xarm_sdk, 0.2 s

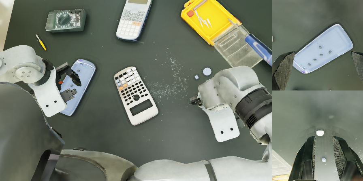R 218 -202 22, 19 9 -98, -37 93 1, 21. L 214 152 90, -1 0 -100, -50 87 1, 79. Camera 10 -214 702, 32 27 -91, 9 -96 -25
right.set_servo_cartesian([217.5, -201.7, 21.8, 179.2, 12.0, -158.3])
right.set_gripper_position(222)
left.set_servo_cartesian([214.4, 152.1, 89.7, 179.6, -0.4, -150.1])
left.set_gripper_position(822)

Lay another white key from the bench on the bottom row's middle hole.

right.set_servo_cartesian([218.6, -203.0, 13.5, 179.4, 12.5, -158.3])
right.set_gripper_position(223)
left.set_servo_cartesian([214.7, 151.9, 89.8, 179.6, -0.4, -150.1])
left.set_gripper_position(826)
